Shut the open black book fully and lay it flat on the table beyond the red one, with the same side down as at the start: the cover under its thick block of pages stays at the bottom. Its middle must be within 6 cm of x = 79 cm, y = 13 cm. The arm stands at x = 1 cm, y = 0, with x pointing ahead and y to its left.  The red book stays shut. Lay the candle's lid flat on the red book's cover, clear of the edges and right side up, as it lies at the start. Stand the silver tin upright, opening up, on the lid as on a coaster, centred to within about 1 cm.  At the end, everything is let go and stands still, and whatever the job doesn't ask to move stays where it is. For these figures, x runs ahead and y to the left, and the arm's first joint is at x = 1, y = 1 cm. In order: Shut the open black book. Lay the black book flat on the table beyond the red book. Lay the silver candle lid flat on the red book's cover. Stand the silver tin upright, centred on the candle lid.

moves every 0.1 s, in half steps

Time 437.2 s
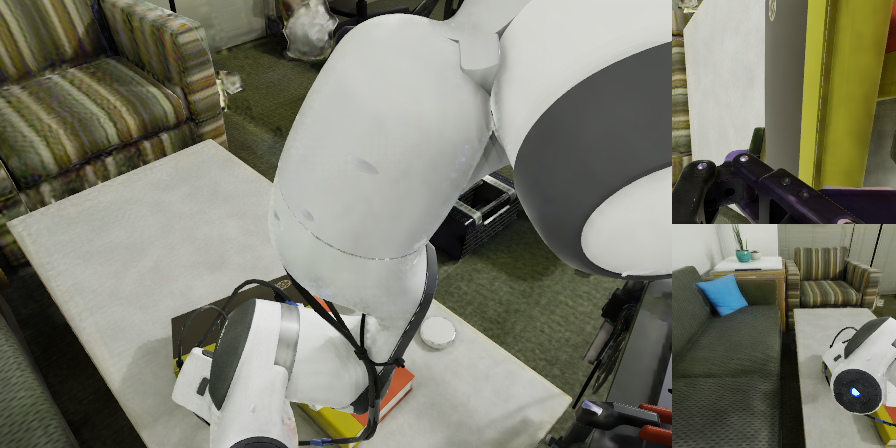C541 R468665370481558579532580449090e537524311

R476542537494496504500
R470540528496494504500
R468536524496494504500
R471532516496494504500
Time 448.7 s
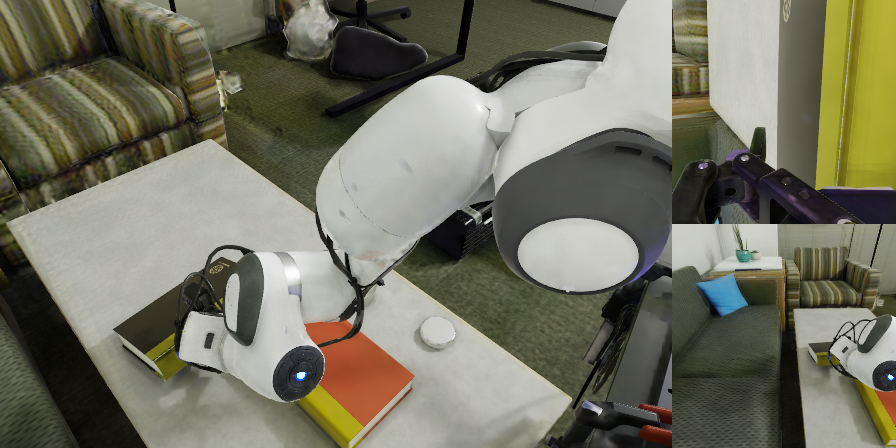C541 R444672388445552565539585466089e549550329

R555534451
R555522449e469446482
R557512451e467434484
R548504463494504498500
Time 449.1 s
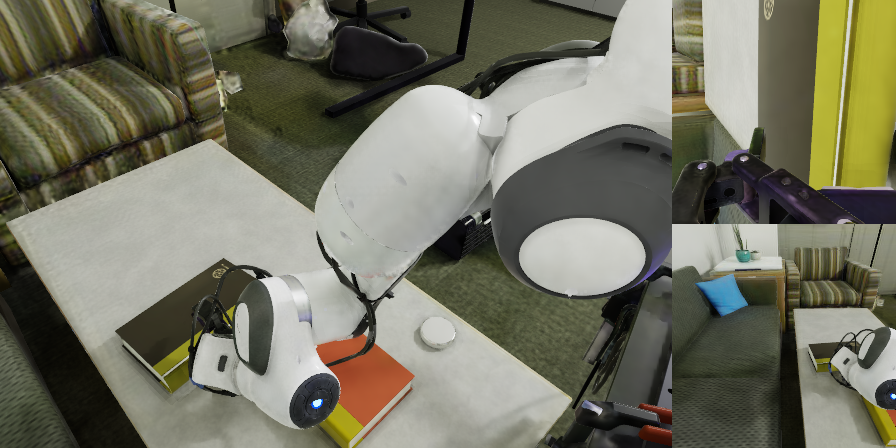C541 R448675383444550566539586467089e547547327

R540500472494504498500
R550464469492504496500
R567434460492506496500
R593430460486514495500
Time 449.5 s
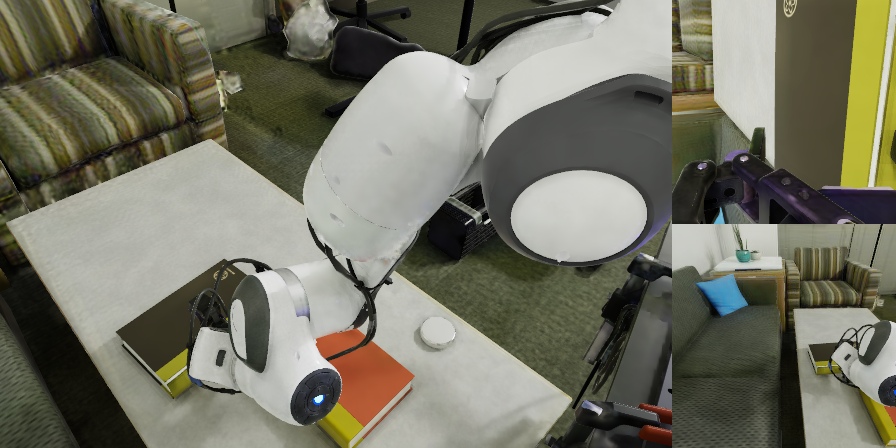C541 R448668382443550566537587467089e544538327

R615430463482522493500
R642454477477532491500
R661476490473542490500
R643496493477536491500
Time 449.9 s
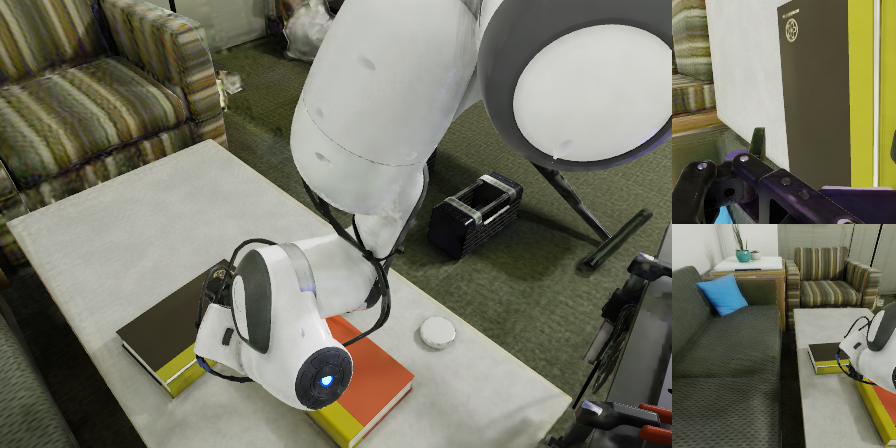C541 R457660380451555567533583456089e540522327

R617506491483528491500
R619510491478532493500
R631514492474540492500
R619514489476536493500
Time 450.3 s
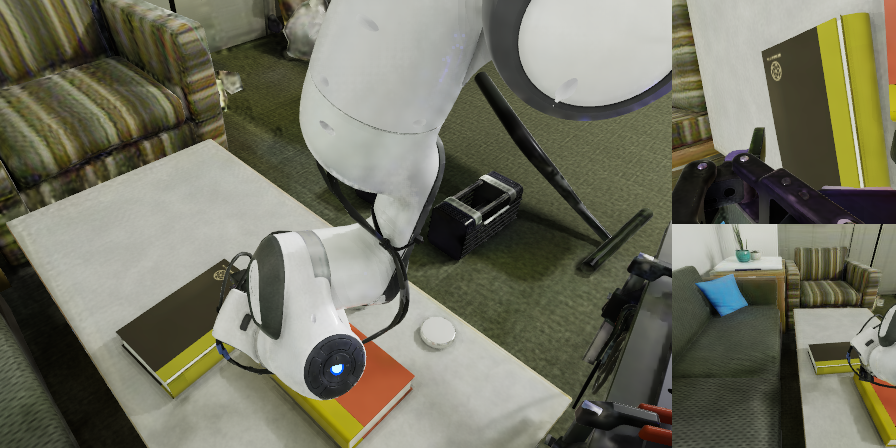C541 R468659382459560569528580447089e540515329

R627512490470540492500
R633510490466544494500
R615510487472536494500
R623508488468538494500
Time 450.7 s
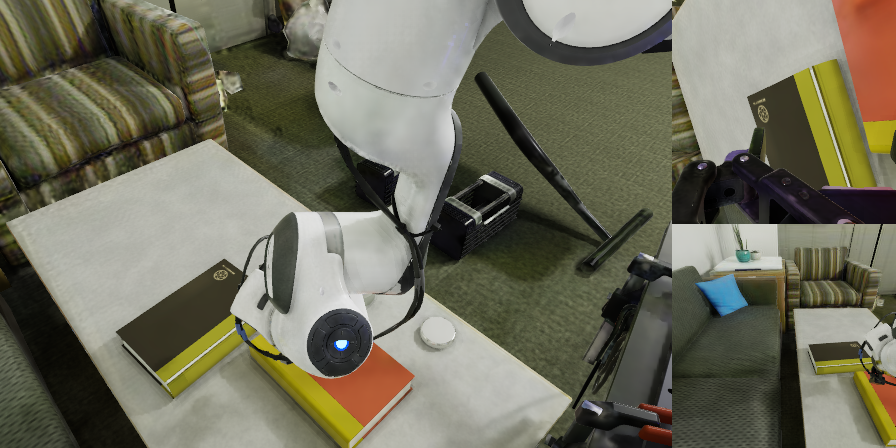C541 R478660385470567567520574436089e542510333

R629508484466542494500
R641508485460546494500
R645506485458548495500
R645504483454548495500
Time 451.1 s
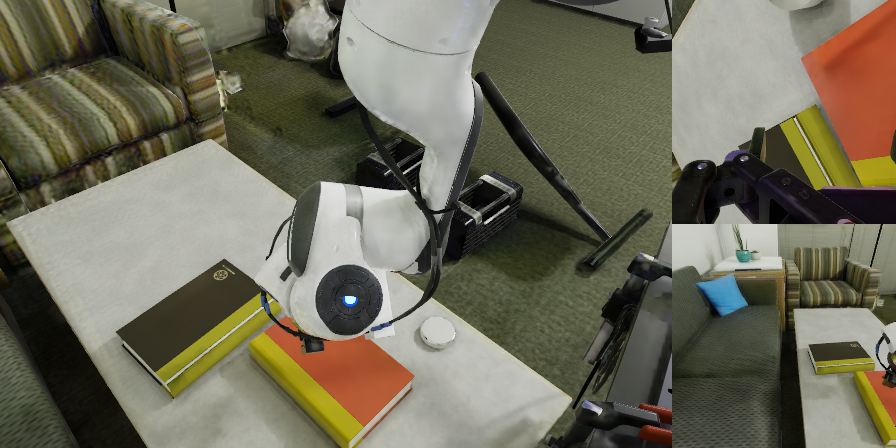C541 R491660387482577561509563423089e545505339

R643502481454548497500
R638500478452546497500
R634500474452546497500
R630500472452544499500
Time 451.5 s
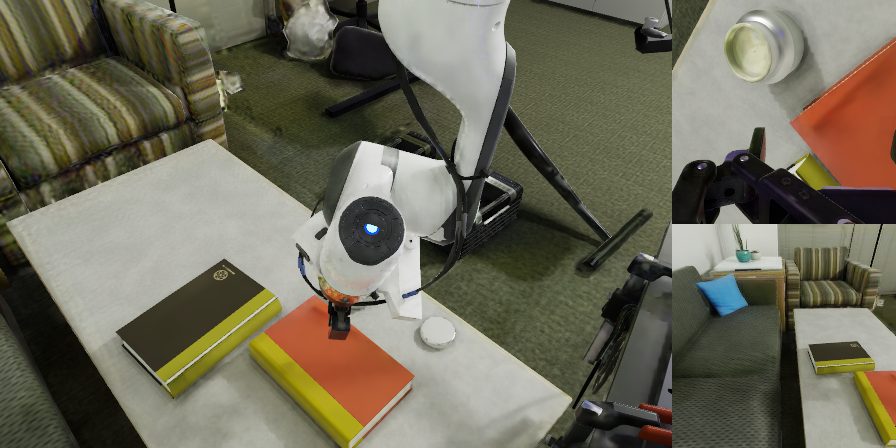C541 R506660389491588546492545411089e552501349

R626500472452542497500
R624498472452540497500
R622498473452538497500e562474562
R622502473454536497500e568478564
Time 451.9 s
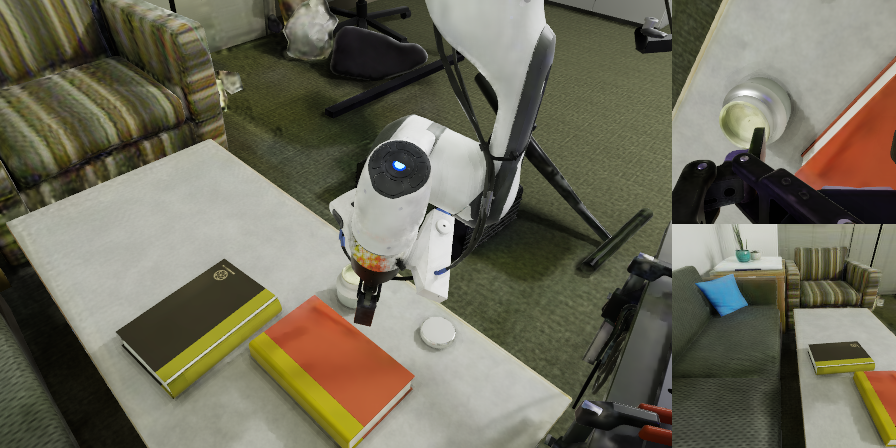C541 R518660391496595529477528407089e559499358

R624506474454536499500
R622518471460532500500
R616526467466526500500
R600532464472520500500
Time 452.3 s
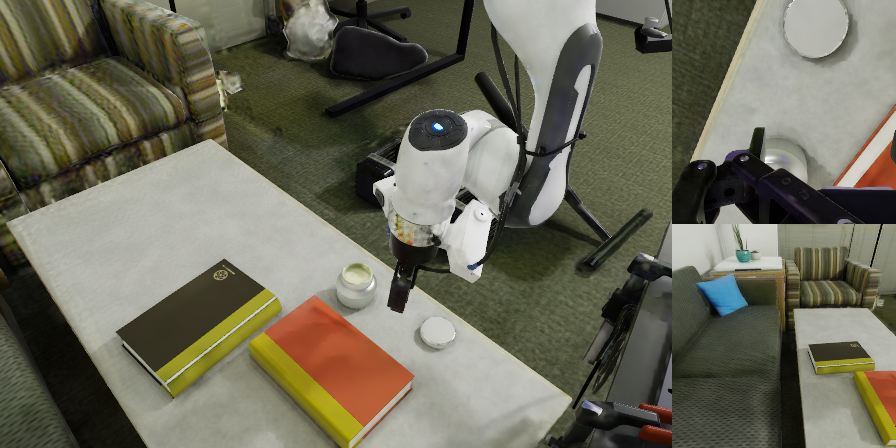C541 R536662394499599512464511408089e571499369

R583536461478516499500
R565538460480514499500
R551536459484512499500
R543532459486512501500e515522513
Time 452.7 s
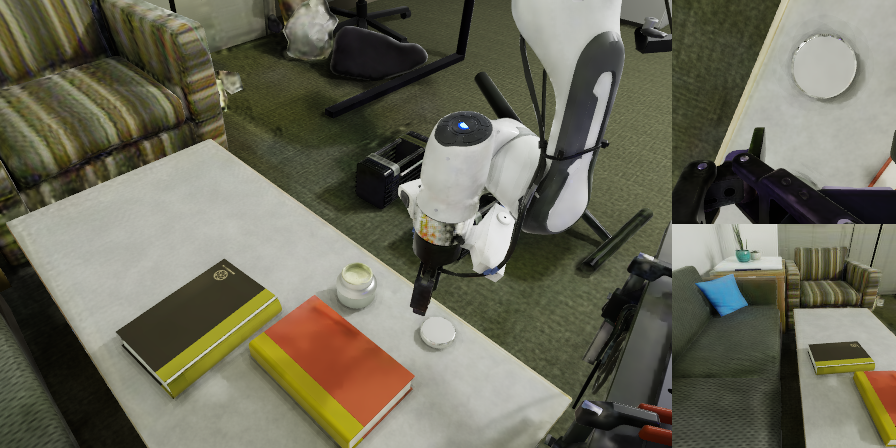C541 R544666394500600507460506408089e578501374

R538528462486510501500
R534526466488510499500
R532524470490508499500e508516506
R528522470490508499500e506516506
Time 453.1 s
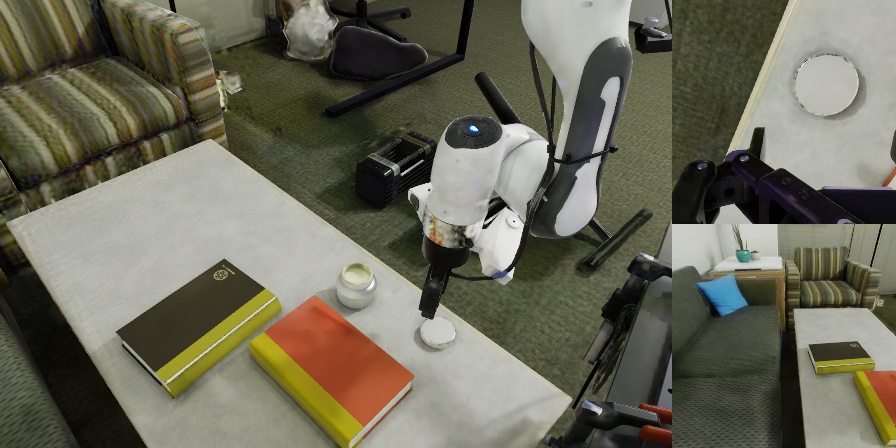C541 R548668394500600504459504409089e580503376

R526522470490508499500
R528524470490510501500
R526522470490508501500
R522520471492508502500
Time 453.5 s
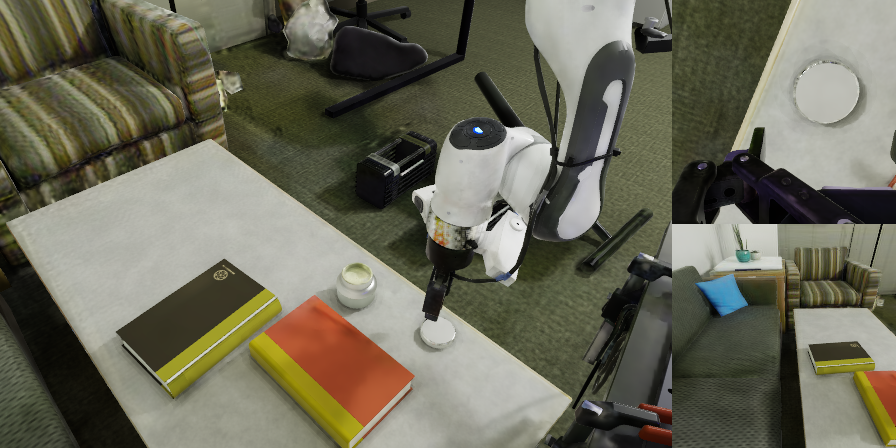C541 R550669393500600503458503409089e581504376

R518516473492508500500
R516514473492508500500
R514514473494506500500
R514514471492506500500
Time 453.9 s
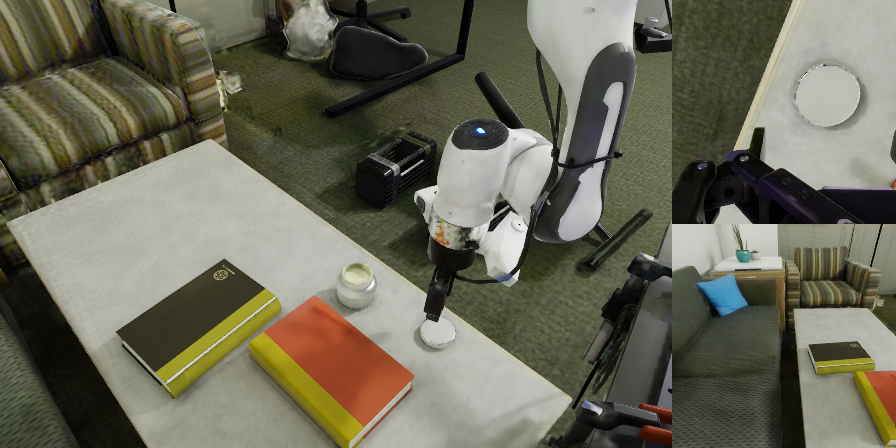C541 R550670393499600502457502410089e582504377

R514512473494506500500
R511508479496504500500
R509502487
R506496494
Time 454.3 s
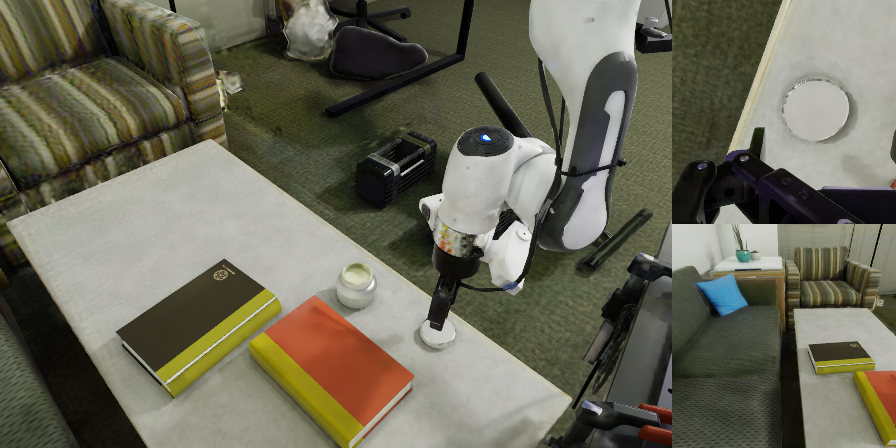C541 R552672390499600499455499411089e582506377

R500494500
R498494500
R496494500
R498494502
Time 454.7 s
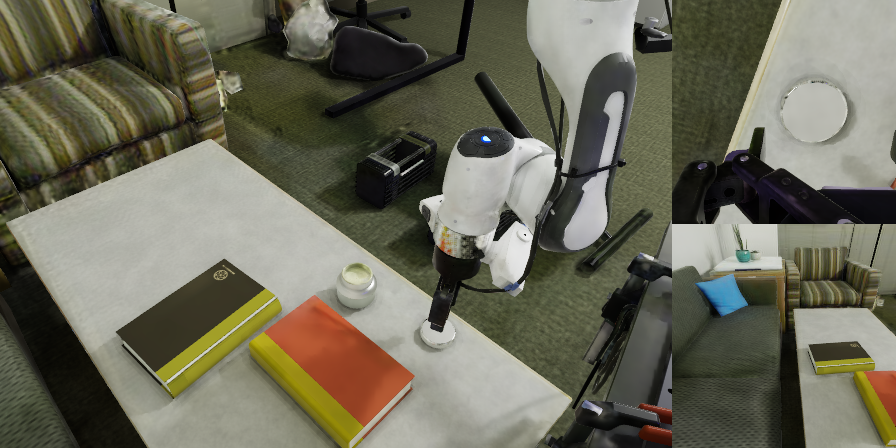C541 R552672390499600500456499410089e581506376

R500494504
R502494504
R504494504
R504496500
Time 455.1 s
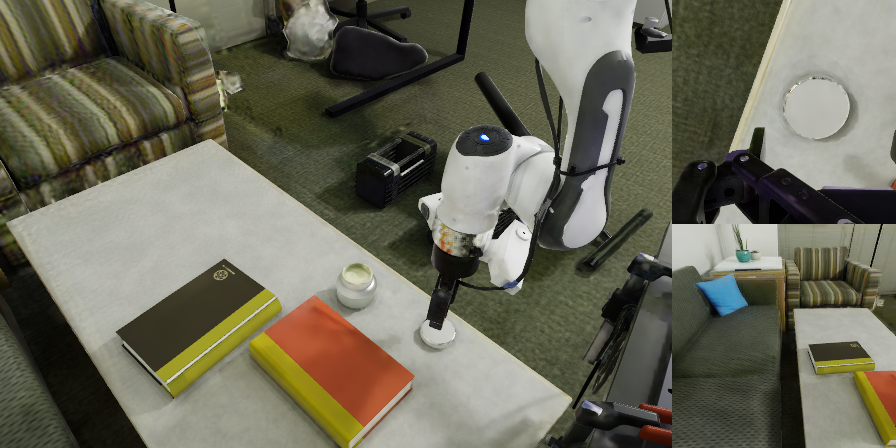C541 R551671390499600500455500411089e580505376

hold
hold
hold
hold
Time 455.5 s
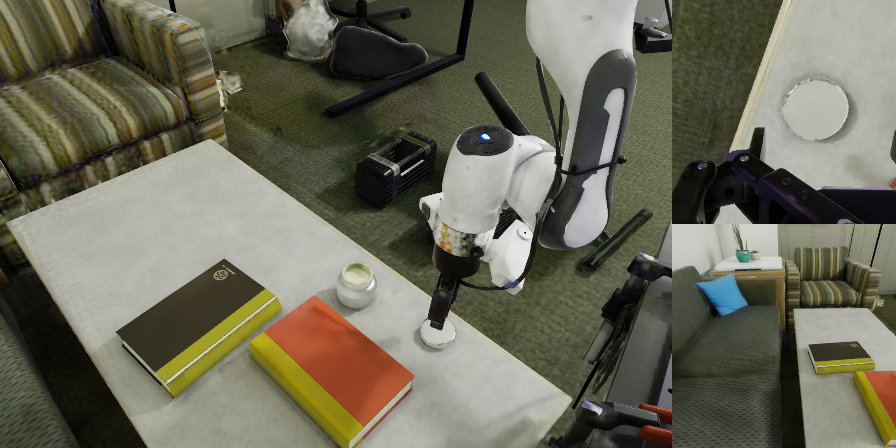C541 R552671390500600500455500411089e580505376

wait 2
R498526502
R498548502
R498554502
R496566504
R494568506
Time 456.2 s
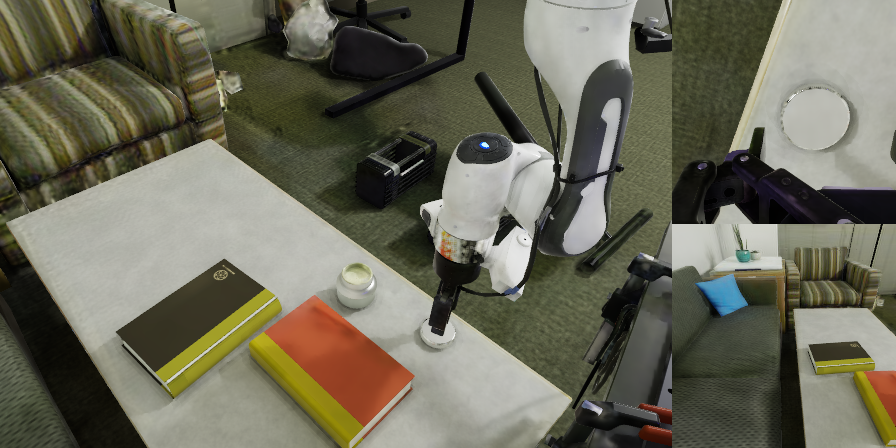C541 R552675389500600500455500411089e580509376

R492568507
R490562507
R489556509
R489546509
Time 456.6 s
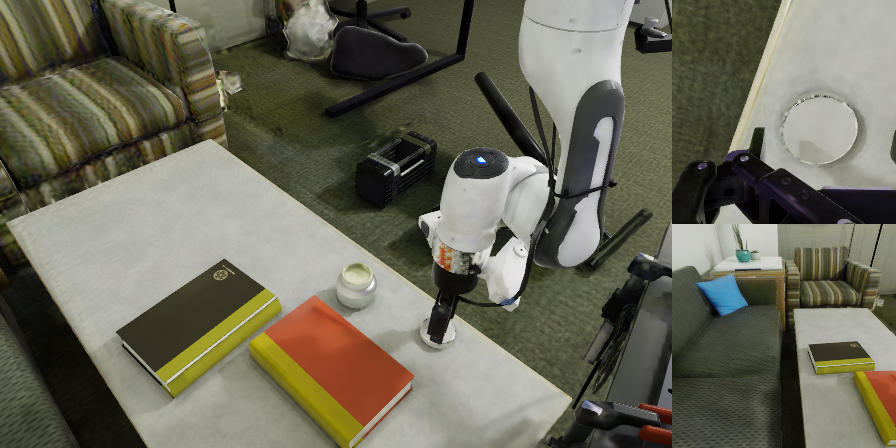C541 R553680389500600500455500411089e580514376

R490542507
R490540507
R490542505
R490544505
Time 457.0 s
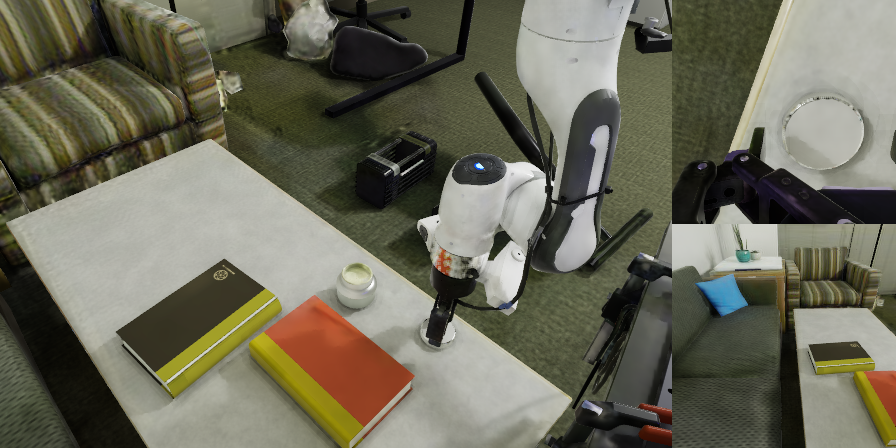C541 R552683390500600500455500411089e580517376

R492540503
R492534503
R492528503
R492524503
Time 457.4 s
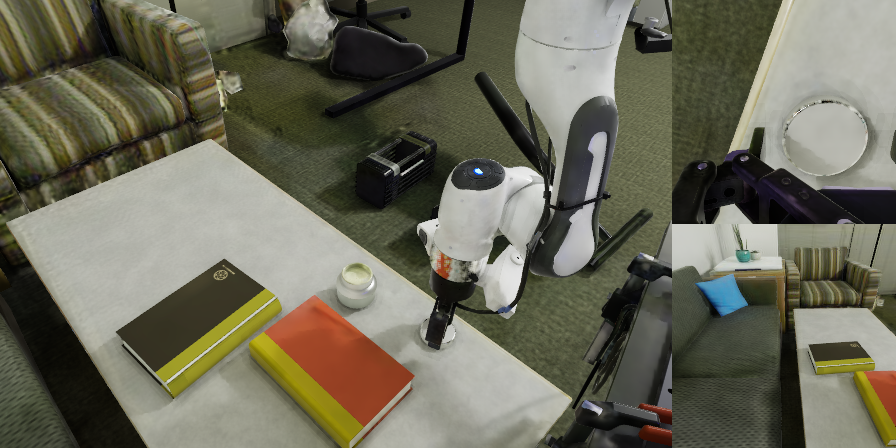C541 R552684390500600500455500411089e580519376

R492522503
R492522503
R492522502
R494516500
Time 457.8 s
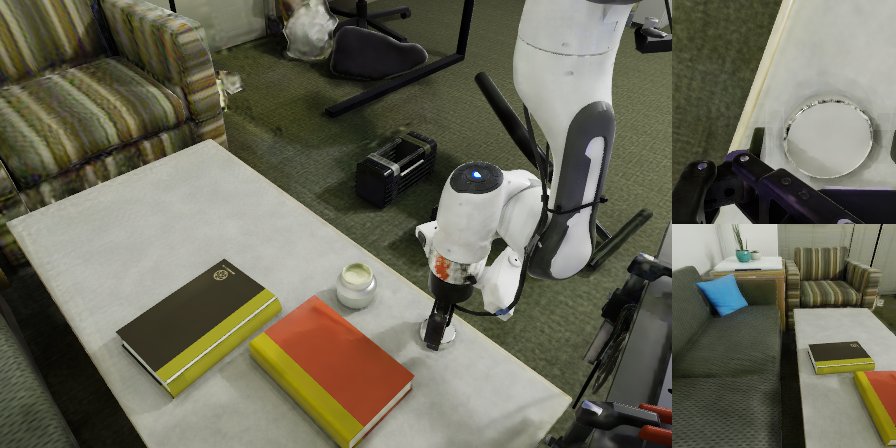C541 R552686390500600500455500411089e580520376

R494510500
R496504500
hold
R498496500
